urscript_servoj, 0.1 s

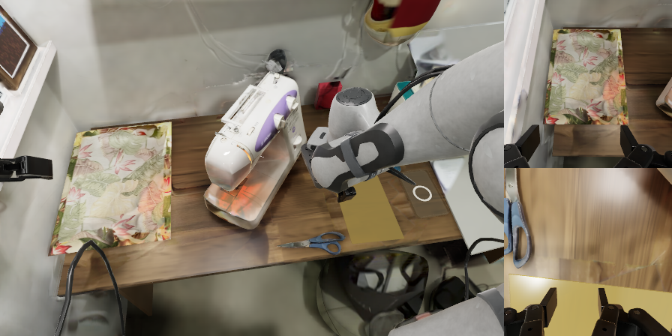R joints -1 6 5 -146 -14 149 -80, 440 -289 85, -3 -11 -99, 99 9 -4, 49. L joints 5 -63 6 -161 2 127 6, 353 365 404, 49 0 -87, 2 -100 1, 88. Camera -7 2 867, 58 -6 -81, -12 -99 -1
servoj([-0.0259, 0.0977, 0.0942, -2.5552, -0.2374, 2.5994, -1.4045]) # right
rq_move(114) # right
servoj([0.0934, -1.1068, 0.1059, -2.8165, 0.0293, 2.2165, 0.1129]) # left
rq_move(0) # left

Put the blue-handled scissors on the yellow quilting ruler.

servoj([0.0450, -0.0864, 0.1659, -2.7750, -0.0802, 2.6744, -1.3093]) # right
rq_move(115) # right
